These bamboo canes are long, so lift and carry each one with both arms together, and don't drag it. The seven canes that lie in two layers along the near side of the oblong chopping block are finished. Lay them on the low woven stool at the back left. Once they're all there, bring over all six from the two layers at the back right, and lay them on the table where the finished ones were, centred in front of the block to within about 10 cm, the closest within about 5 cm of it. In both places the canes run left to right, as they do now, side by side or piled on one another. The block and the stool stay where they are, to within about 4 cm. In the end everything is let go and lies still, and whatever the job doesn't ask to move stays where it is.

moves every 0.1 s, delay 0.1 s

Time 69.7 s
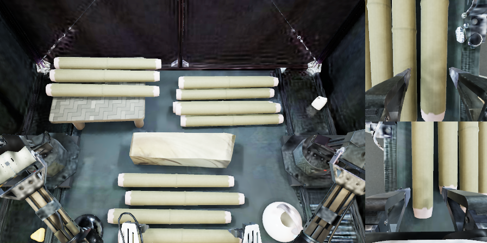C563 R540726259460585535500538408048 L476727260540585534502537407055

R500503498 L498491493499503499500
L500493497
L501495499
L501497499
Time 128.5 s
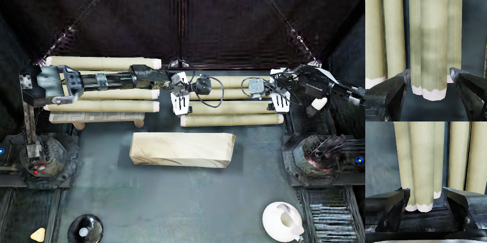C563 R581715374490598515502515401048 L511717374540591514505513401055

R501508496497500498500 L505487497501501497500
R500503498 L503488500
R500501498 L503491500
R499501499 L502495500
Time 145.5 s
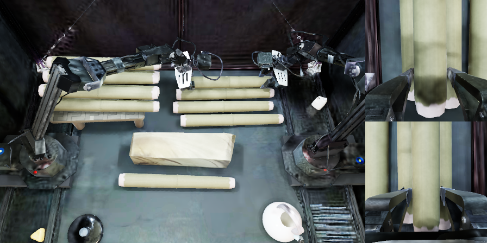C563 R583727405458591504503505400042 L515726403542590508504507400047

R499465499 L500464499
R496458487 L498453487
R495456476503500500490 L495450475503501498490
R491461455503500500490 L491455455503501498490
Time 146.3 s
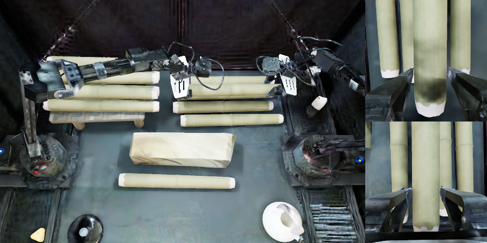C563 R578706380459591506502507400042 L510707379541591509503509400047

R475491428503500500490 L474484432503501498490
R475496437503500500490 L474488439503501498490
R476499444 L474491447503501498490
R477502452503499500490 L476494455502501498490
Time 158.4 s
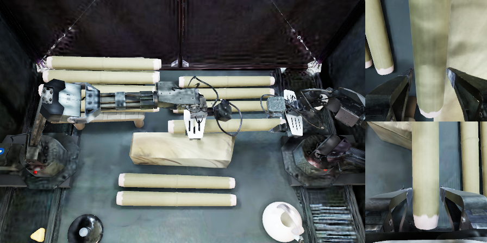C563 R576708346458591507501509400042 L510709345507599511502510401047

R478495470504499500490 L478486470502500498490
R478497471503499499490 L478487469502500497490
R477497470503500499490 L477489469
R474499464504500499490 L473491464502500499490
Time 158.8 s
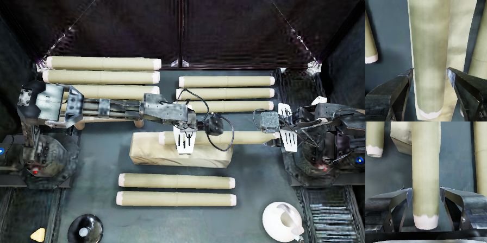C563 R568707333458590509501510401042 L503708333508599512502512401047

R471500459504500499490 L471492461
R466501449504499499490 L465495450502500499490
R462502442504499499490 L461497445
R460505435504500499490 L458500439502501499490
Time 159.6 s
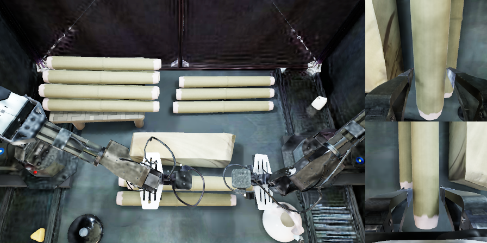C563 R544711292460590516498516401042 L479711293509598516500516401047

R469524445 L468521448
R477531460 L476531462
R483535470 L483540473
R490535482 L490542485
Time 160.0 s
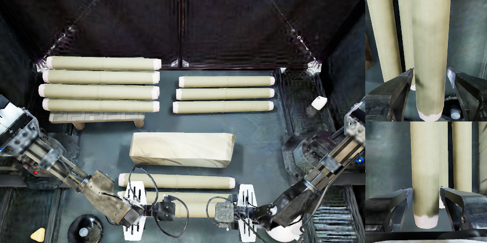C563 R536723277461590518497518402042 L471719278510598515500515401047

R495533490 L494540492
R498525495 L497532496
R498519497 L498526498
R498512498 L498519499
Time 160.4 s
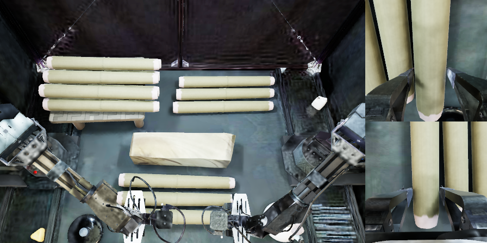C563 R536733275461590518497518402042 L470730276510598515500515401047

R499507498 L497515499
R498502498 L498510499
R499499498 L498507499
L498506500
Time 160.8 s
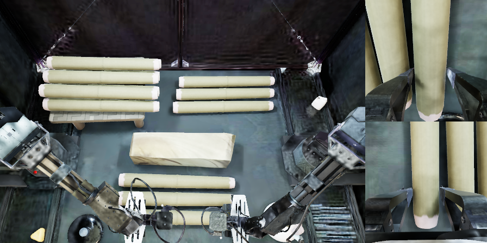C563 R535735275460590518497518402042 L470732276510598515500515401047

L498505500
L498505500
L498505500
L498504500
L498502499
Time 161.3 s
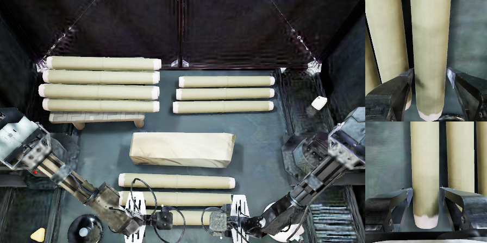C563 R535735275460590518497518402042 L470733276510598515500515401047

L498501499
R498498499 L498501499
L498501499
R499498498
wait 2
R499500498 L499503500
R499502497 L499506499
R500502497500500500514 L499505499500501500514
R499501498500500500510 L499502498500501500508
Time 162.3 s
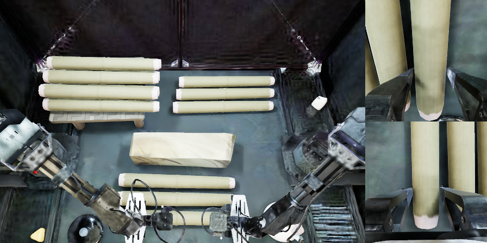C563 R535736275460590517498518402044 L469735276509598516500516401049

R499495498500500500506 L500495498500500500505
R498489499 L503488499
R498472499 L506472499
R498457498 L511456498498500497500
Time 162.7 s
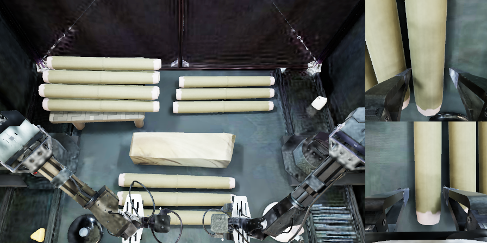C563 R537733274461590518499519402051 L467734276506598518498518402055

R505452514500501500500 L520446512498499495500
R512452529500501499500 L526445527498499494500
R522459551501502496500 L534450548499497492500
R528466568502503493500 L540454562500496491500
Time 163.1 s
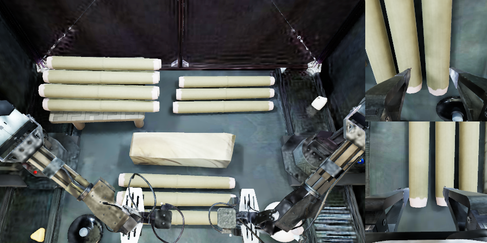C563 R541717281462591518501520402051 L471719283508598518496519402055

R533475577503504492500 L542461569501497490500
R535480580503504491500 L542466572501497489500
R537487580503503491500 L542472574502497488500
R538491581503504490500 L541475575502497488500
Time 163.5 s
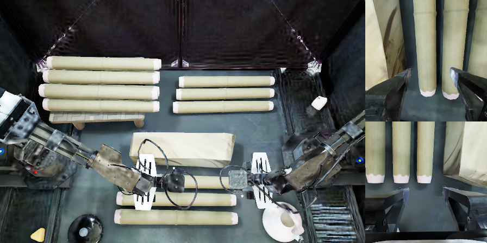C563 R553708307470593521503523403051 L482711306515596522498522403055

R539497581504504490500 L541480576502498489500
R539501580504505490500 L541483577502498488500
R539505579503505491500 L542488579503498488500
R540508579502505491500 L542494580503498490500
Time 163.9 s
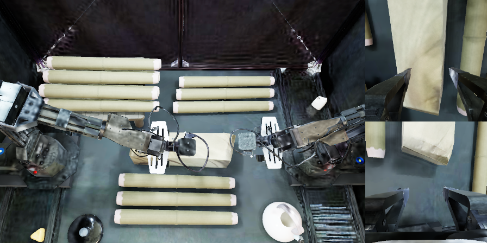C563 R565707335480595526505527404051 L492708331524594525499526403055

R539512578502505492500 L541499579503498491500
R538515577502505494500 L540503580502497491500
R534522569501504495500 L536508575502497492500
R530527564500505496500 L533513570502497492500
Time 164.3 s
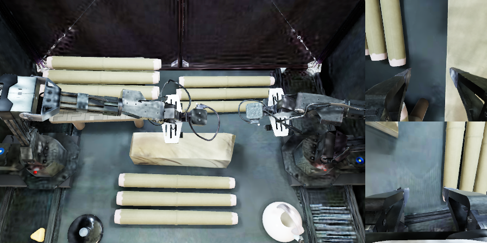C563 R577710362488595530506531405051 L503712356529591528501529404055

R523535552499504497500 L526520560501498494500
R517540544499503498500 L522525553501498494500
R511536529498503499500 L515521539501498495500
R507531518498502499500 L511515529501498495500
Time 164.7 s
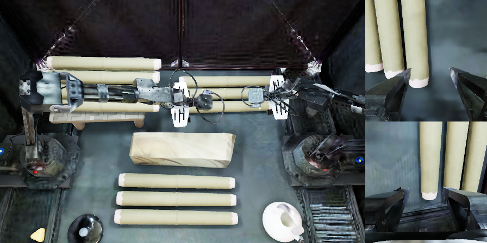C563 R582720376490595531505531405051 L508722370530591529501530405055

R504520508 L509502519501498495500
R504511503 L507494514501498496500
R504506501 L506490513501498496500
R505506501 L506490513501498496500
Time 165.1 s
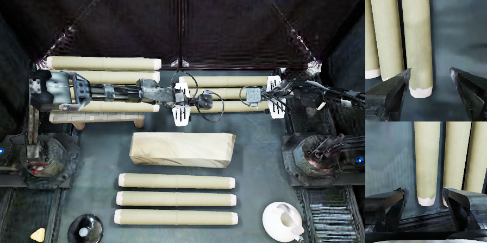C563 R582725379490595530505531405051 L509727373531591529501530405055

R505506501 L506489513501498496500
R505505501 L505489512501498496500
R503503501 L503491510501498497500
R502502500 L503493506
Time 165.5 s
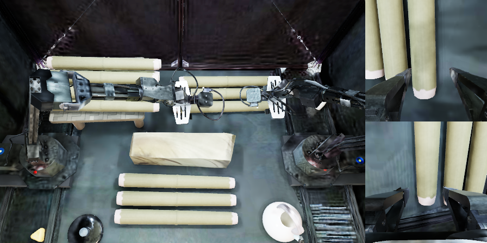C563 R583726379492595529504530405051 L510725376532590530503530405055

L503494503
L502495501
L501497501
L501497501
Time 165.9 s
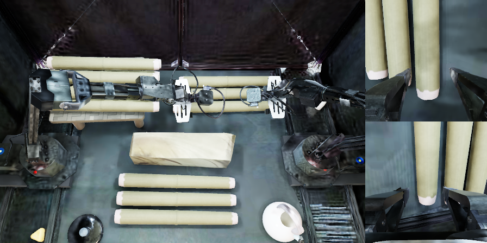C563 R584726379492595529504529405051 L511725376533589530504531405055

L500497500
hold
hold
L500498500
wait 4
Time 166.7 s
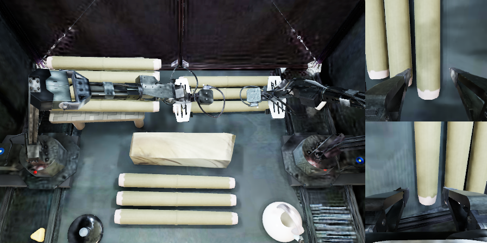C563 R584726379492595529504529405051 L511724376533589530504531405055

hold
R500506501 L500505502
R500510504 L500510503
R500517506 L499520506
R500522508 L498529507
R500520507 L496533506
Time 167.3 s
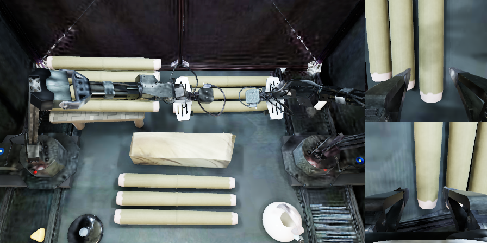C563 R583732381492595529505529404051 L512725379536588531505532405055

R500516505 L494531504499500503500
R500511504 L494526502499500503500
R501509503 L494524501499500503500
R501506501 L494520499499500503500
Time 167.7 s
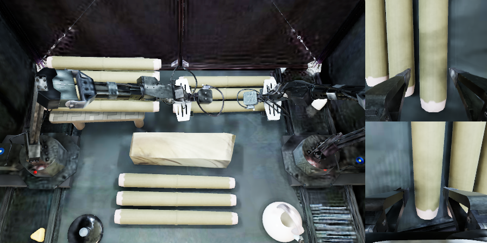C563 R583737383492595529505529405051 L512730380536588531505532405055

R501502501 L494518499499501504500
L495515498499501504500
L495515498499500504500
L495514498499500503500
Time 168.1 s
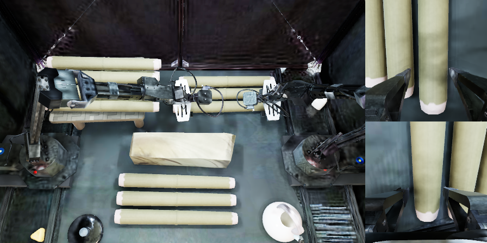C563 R583737383492595529505529405051 L512731381536588531505532405055

L496513498
L497509498
L497507499
L497505499
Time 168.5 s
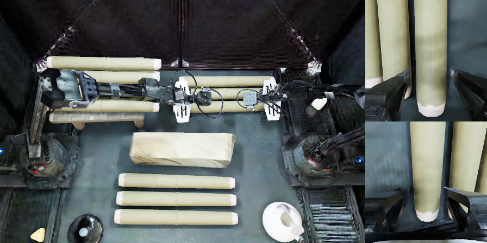C563 R583737383492595529504529405051 L511734380534589531505531405055

L498502499
L499502499
hold
hold
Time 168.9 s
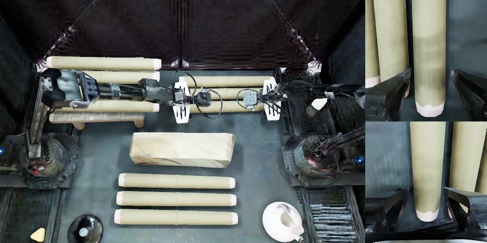C563 R583737383492595529504529404051 L511734380534589530504531405055

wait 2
R500500500500500501478 L500499500500500500475
R499500500500500501478 L500499500500500500475
R500500499500500500488 L500499500500500500482
R500500499500500500488 L500499500500500500482
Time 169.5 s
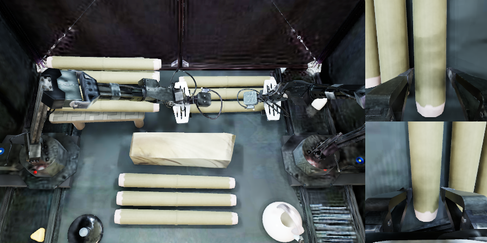C563 R583737383491595529504530405042 L511734380534589531504531405048

R499500499500500500488 L500499500500500500482
R499496500 L500495500
R500492499 L500491500
R499478500 L501477500
R499466501 L500464500
R497450500 L499446498
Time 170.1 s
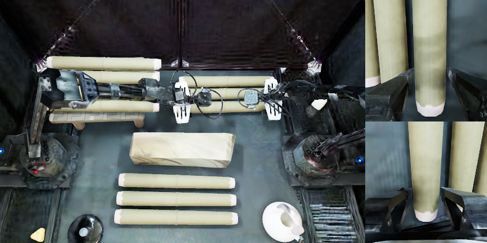C563 R584732382492596528504529404042 L511731379533590530504530405048

R496440496 L497435495
R493441489 L494435488
R491445485 L492440484
R487454478 L489448477
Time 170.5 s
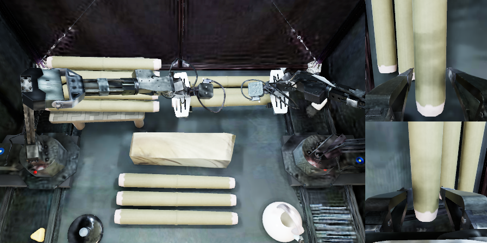C563 R582716378491596528503529404042 L509714376533590530504530405048

R485459473 L487453472
R482467465 L484462464
R479472460 L480467458
R476480452 L477476451501501499490
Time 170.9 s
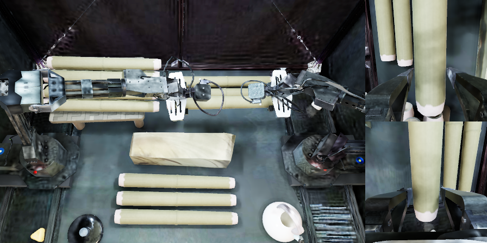C563 R577703365492596528503529404042 L504701363532590529504530405048

R474486446502500500490 L475481446
R471493439 L472489439
R469497435 L470494434
R468501432 L468499432501501498490
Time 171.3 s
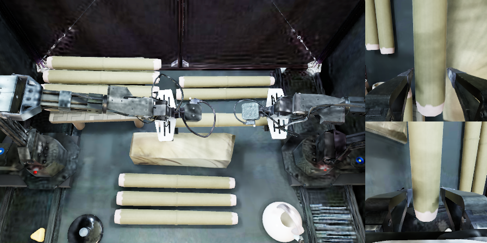C563 R568701343492595529502530404042 L495699341532590529503530405048

R468503431502500499490 L468502432
R468506431 L469504433502502499490
R468508430503500499490 L469506432502502499490
R469510430 L469509433502503499490
